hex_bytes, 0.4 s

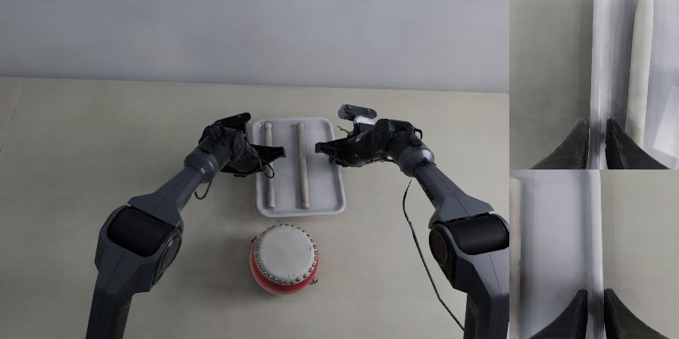R 202 892 510, -29 91 29, 96 29 4, 11. L 14 890 486, 29 92 28, 95 -32 7, 11. Camera 944, 1 88 47, 100 -1 0

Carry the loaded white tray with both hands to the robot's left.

7A33D99307FB7FB816FFF8723E56A97FC7F980DFFF
